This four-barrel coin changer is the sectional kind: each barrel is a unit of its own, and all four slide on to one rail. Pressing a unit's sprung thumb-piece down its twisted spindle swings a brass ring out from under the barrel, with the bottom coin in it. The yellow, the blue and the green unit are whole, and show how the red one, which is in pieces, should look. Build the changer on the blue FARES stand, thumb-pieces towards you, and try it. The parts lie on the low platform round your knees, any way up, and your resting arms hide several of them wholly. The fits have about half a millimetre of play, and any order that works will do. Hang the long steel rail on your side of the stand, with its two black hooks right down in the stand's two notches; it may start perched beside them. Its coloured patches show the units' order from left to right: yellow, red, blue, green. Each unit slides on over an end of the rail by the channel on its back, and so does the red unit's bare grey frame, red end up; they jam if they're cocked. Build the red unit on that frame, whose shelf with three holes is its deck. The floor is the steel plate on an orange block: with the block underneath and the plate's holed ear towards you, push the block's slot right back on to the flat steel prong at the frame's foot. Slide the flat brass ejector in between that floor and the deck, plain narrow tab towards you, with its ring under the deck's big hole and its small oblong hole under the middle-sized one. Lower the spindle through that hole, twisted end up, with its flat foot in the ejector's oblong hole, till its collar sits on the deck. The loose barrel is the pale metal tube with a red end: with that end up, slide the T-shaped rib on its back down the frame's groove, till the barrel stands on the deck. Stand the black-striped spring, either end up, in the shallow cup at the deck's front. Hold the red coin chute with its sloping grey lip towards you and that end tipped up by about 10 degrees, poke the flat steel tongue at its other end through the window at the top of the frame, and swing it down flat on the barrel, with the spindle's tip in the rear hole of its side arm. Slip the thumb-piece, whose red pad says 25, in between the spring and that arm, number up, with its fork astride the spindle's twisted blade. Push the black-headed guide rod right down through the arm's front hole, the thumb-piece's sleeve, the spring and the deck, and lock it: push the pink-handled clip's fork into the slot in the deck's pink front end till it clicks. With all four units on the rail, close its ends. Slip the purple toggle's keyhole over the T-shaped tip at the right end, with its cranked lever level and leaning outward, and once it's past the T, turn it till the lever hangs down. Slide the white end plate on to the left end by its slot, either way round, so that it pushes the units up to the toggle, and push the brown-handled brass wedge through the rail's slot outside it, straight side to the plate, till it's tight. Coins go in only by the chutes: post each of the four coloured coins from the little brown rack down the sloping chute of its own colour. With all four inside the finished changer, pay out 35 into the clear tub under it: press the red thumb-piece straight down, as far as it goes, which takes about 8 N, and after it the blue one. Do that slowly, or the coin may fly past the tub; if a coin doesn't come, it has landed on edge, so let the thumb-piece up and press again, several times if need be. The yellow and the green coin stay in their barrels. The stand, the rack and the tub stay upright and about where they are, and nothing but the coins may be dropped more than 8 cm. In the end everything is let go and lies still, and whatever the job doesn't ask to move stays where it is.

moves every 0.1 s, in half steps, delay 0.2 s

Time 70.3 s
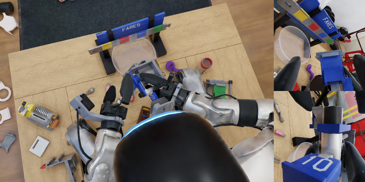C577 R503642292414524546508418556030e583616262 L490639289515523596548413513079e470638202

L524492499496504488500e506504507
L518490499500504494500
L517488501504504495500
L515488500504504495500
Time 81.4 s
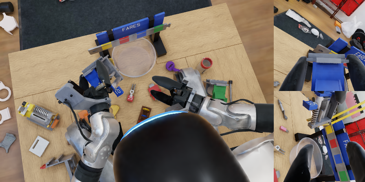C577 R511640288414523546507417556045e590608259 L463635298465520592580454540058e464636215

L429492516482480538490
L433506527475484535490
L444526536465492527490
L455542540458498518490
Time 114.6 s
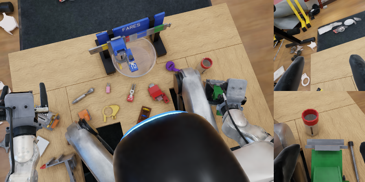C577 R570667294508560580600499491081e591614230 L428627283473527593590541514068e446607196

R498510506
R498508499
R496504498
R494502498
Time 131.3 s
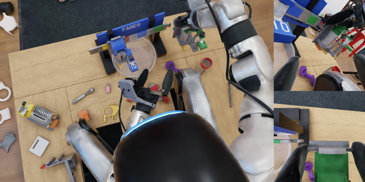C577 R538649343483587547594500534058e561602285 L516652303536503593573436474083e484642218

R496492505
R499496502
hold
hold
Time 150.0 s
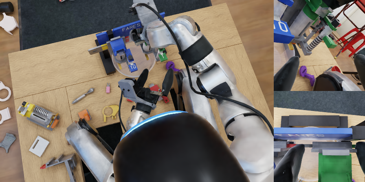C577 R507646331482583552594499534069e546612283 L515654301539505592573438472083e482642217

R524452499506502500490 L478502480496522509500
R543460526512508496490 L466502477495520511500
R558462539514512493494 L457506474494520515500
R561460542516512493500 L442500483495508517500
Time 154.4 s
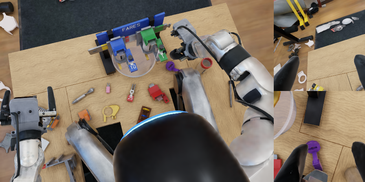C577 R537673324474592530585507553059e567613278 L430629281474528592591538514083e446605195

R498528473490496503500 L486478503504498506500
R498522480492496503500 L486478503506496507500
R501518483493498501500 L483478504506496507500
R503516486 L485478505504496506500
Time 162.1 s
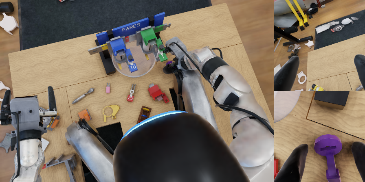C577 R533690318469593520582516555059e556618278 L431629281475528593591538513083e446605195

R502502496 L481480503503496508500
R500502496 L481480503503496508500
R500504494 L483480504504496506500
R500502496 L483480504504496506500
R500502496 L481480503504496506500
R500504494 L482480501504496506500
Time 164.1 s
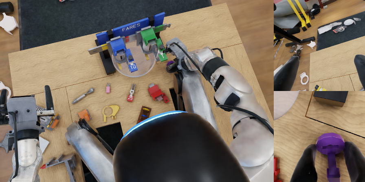C577 R534690318469593519582515555035e557619278 L429627282473526592590540515083e446605195

R502502496 L497494501
R502502496 L497494501
R500502496 L497496501
L497496501
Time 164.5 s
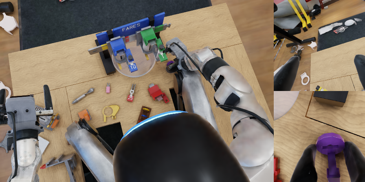C577 R534690318469593519582516555035e557619278 L429627282472526593590540516083e446605195

L497496501
R502502496 L497496501
R502502496 L497494501
L497496501
R502502496 L497496501
L497496501
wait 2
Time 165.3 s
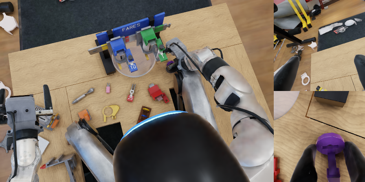C577 R534690318469593519582515556035e557619278 L429627282472526593590541516083e446604195

hold
hold
hold
hold
hold
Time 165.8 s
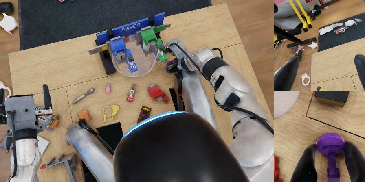C577 R534690317470594519581515556035e559618278 L429626282472525593590541516083e446604195

R501482498
R500460500
R491444501
R481436503502500505490
R482456501
R484476502501500507490
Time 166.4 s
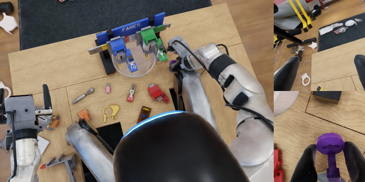C577 R536684317472594518582513556035e563616278 L429626282472525593590541516083e446604195

R487488505502502505490
R492492510
R494492510
R494492508
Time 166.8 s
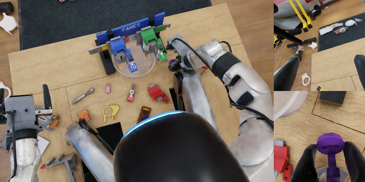C577 R535682316472594518582514556035e565615278 L429626282472526593590541516083e446604195

R492492510
R492492510
R492492510
R492492510
R492492510
R492492510
R492492510
R493492508
R495494507
R497496503
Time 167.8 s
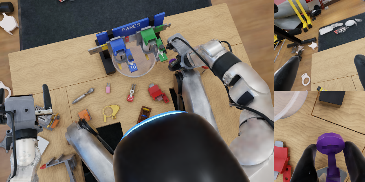C577 R534681317471594518582514555035e565615278 L429626282472526593590541516083e446604195

R497498503
R497498503
R497498503
R497498501
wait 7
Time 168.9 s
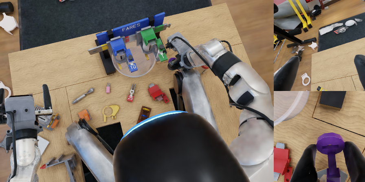C577 R534681317471594519582514556035e565615278 L429626282472526593590541516083e446604195

hold
R503500503503498499490e500498500
R510498513508496497490e502498501
R520494525515492489490e504498500
R531490536525488482490e510498497
R538482550536484476490e512498496
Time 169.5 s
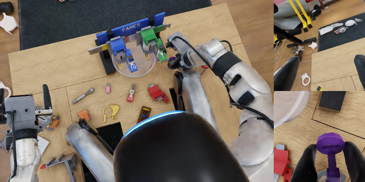C577 R535680319472593523581510558035e566615277 L429626282472526593590541516083e446604195

R539470563546480473490e518496494
R537456573551476471490e518496494
R535442579556472469490e519494495
R528430580561468467490e520494493
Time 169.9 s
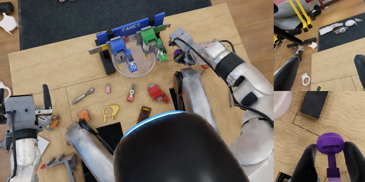C577 R541676328481589540574486566035e568615277 L429626282472526593590541516083e446604195

R518416579566466466490e522492494
R505404571567464467490e523492492
R493394564567462467490e521492491
R481390553567460467490e520492493
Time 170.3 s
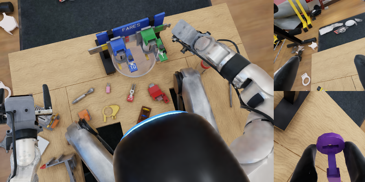C577 R545664341486573567555449567035e571613275 L429626282472526593590541516083e446604195

R473388541567460469490e518490492
R465390527562460471490e518490492
R460398514556462473490e516492492
R459406505553464476490e516492493
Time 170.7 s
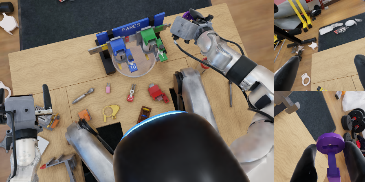C577 R540645348476544587525417549035e575612274 L429626282472526593590541516083e446604195

R460418497547468480490e513492495
R464432494537474483490e510492496
R473446493529480488490e508496497
R484462496521488491490e505496498
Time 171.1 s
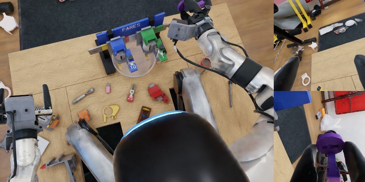C577 R534634348464527589509406532035e577611273 L429626282472526593590541516083e446604195

R496478500512496496490e503498499
R499486502507500499490
R501492503
R501492503
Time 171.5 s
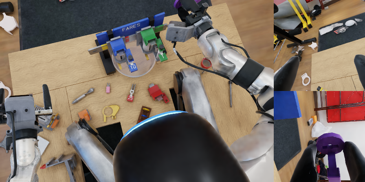C577 R532630347461522589505403526035e578610273 L429626282472526593590541516083e446604195

R503492503
R503492503
R503492503
R503492503
R503492503
R503492503
R501494503
R501496503
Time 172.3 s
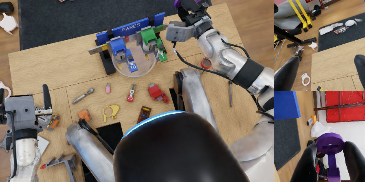C577 R532630347461521589504403525035e578610273 L429626282472526593590541516083e446604195

hold
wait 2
R498496499503498497490e500500500
R492490493514496493490e502504496
R486480481527492487490e504508491
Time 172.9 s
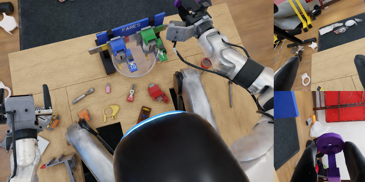C577 R532629347461520590503403523035e578611272 L429626282472526593590541516083e446604195

R476470469540488482490e506512485
R465462453547482480490e507516483
R457452441553480481490e508516481
R456448434555478486490e508516481
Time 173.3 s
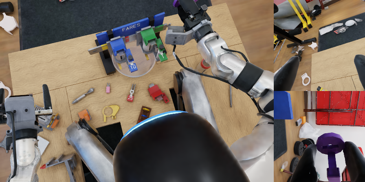C577 R529624343456505590494400503035e579612271 L429626282472526593590541516083e446604195

R456448432552480489490e507514483
R463458437542482493490e506512485
R474472453528488496490e504508491
R486490475513492499490e502504494
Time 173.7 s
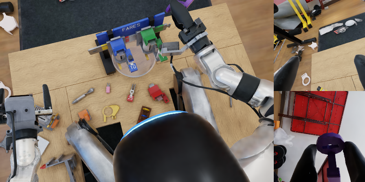C577 R522614333445482582488405470035e580614268 L429626282472526593590541516083e446604195

R494500489
R498508495
R499510497
R499510497
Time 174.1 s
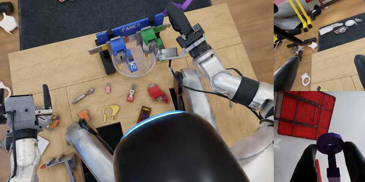C577 R520612330443476578489408463035e581614267 L429626282472526593590541516083e446604195

R499510497
R499510497
R499510497
R499508497
R499508497
R499508497
R499508497
R499508497
R499506497
R499504497
hold
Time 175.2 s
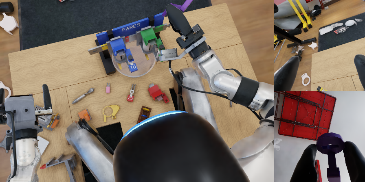C577 R520613330442477578488407464035e581614267 L429626282472526593590541516083e446604195

hold
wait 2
R495504496499500497490e500500500
R480520485498494488490e497500501
R460540466496488479490e496502505
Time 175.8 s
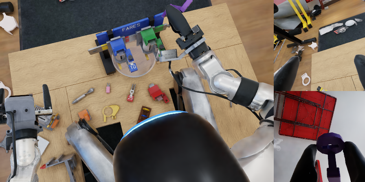C577 R520614329442478578487407465035e580615267 L429626282472526593590541516083e446604195

R441556448496482468490e493502506
R434568430496478462490e491502507
R433574416498474458490e491502507
R439576406498472458490e491502507
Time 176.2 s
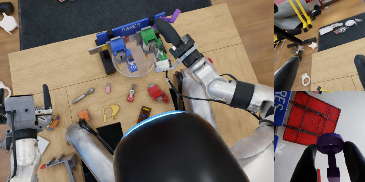C577 R511622322432491573476409466035e580615268 L429626282472526593590541516083e446604195

R450570402501472461490e491502507
R461560404500474468490e493500508
R472550415501478472490e493500506
R481538430500482478490e494500504
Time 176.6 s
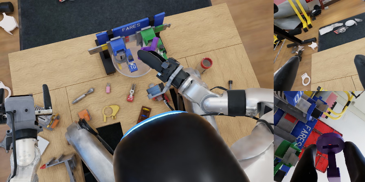C577 R502635304420510560460418460035e578615269 L429626282472526593590541516083e446604195

R489524452501488487490e497500501
R494512474500492494490e497500501
R498504488
R498500495
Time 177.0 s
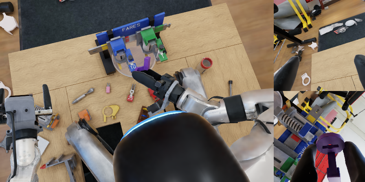C577 R500639297418516555456421457035e577615270 L429626282472526593590541516083e446604195

R500502496
R500502496
R500502496
R500502496
R500504496
R500504496
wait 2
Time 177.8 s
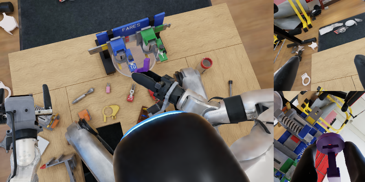C577 R500639296418516554456421457035e577615270 L429626282472526593590541516083e446604195

L522524498496502488460
L540546497495504476460
L546552497494506474460
L556552499492508473469
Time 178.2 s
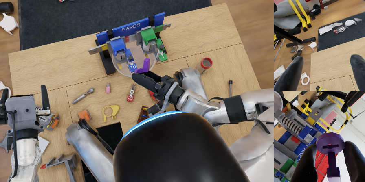C577 R500639296417516554456421457035e577615270 L431629282474528593592536515052e446606195

L566552501492510471482
L566548503494510474493
L570542503494512474500
L578538504494514474500
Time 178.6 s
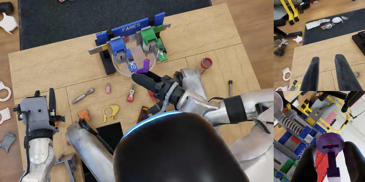C577 R500639296417516554456421457035e577615270 L442638282484535592598520509022e447610196

L578534504494514472500
L583530504494516474500
L587526503495518474500
L589522504495520474500
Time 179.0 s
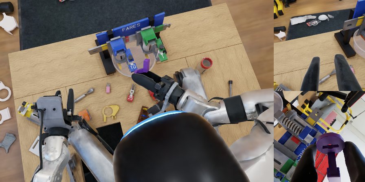C577 R500639296417516554456421456035e577615270 L452642284495538592600507502021e448614197

L592514503497520475500
L594508502497522475500
L595506500499522476500
L595502500498524478500
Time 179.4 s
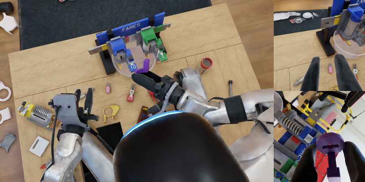C577 R500639296417516554456421456035e577615270 L468645285512538592599492491021e450620200

L598496497500526478500
L593494495499524480500
L570496494500518485500
L559494494499516487500
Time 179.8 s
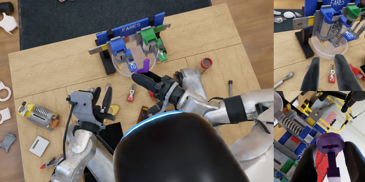C577 R500639296417516554456421456035e577615270 L480644286525536590596482480021e452623202

L553492492500514489500
L555488492501516487500
L549490492500514489500
L542492493499512491500
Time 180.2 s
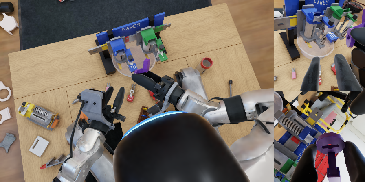C577 R500639296417516554456421456035e577615270 L487643286533534588594477474021e453625204

L538492492501510492500
L535492493501510492500
L533492492501510492500
L535492493500510494500
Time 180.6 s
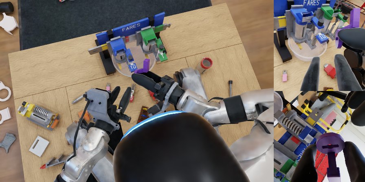C577 R500639296417516554456421456035e577615270 L491642286537532587592474470021e453626206

L533494492500510494500
L526494494500508494500
L520496493500506496500
L518496494500504496500
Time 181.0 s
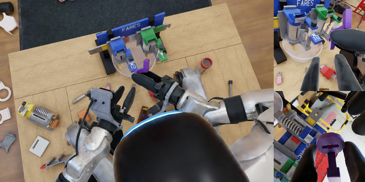C577 R500639296417516554456421456035e577615270 L494641286540532586591473467021e454627206

L518496494
L518496494500504496500
L518496494500504496500
L518496494502504496500
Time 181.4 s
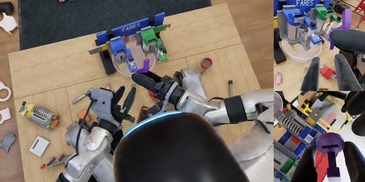C577 R500639296417516554456421456035e577615270 L494641286540532586591473468021e454627206

L518496494502506496500
L518496494502506496500
L516496493500504496500
L513496495
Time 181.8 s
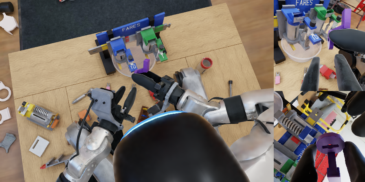C577 R500639296417516554456421456035e577615270 L494641285541531586590472467021e454627206

L513496495
L515496495
L515496495
L515496495
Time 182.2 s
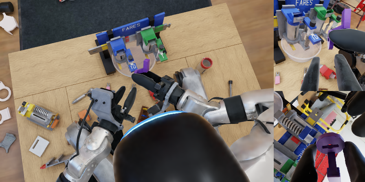C577 R500639296417516554456421456035e577615270 L494641286540531586590472468021e454627206

L516496493
L516496493
L513496495
L510498496
L510498496
L510498496
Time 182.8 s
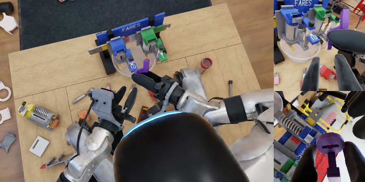C577 R500639296417516554456421456035e577615270 L495641285541531586590472467021e454627206

L510498496
L510498496
L510498496
L508498497
L505500498
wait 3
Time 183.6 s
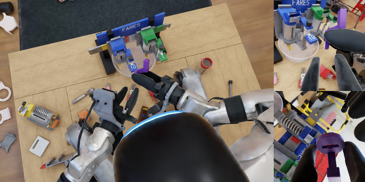C577 R500639296417516554456421456035e577615270 L496641285542531585590471466021e454628208

hold
L508502512497500503500
L515504521494498504500
L517508522492498503500
L506516511492498503500
L503514510495498502500
L502512512
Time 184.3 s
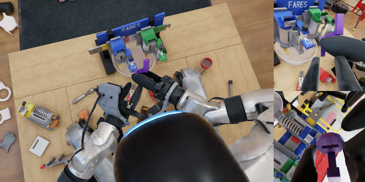C577 R500639296417516554456421456035e577615270 L499641288541533585590472467021e455630212

L503510514
L503510514
L502510516
L502510516
